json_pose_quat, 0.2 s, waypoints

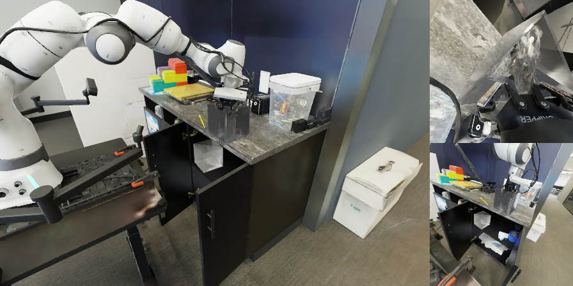R 772 7 92, 0 20 -98, -76 63 12, 40. Camera 204 -797 497, 46 74 -49, 84 -54 -2
{"arm": {"position": [0.772, 0.007, 0.092], "rotation": [0.043, -0.418, 0.903, 0.089], "gripper": 0.040}}

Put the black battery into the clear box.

{"arm": {"position": [0.774, 0.006, 0.068], "rotation": [0.045, -0.419, 0.903, 0.086], "gripper": 0.000}}
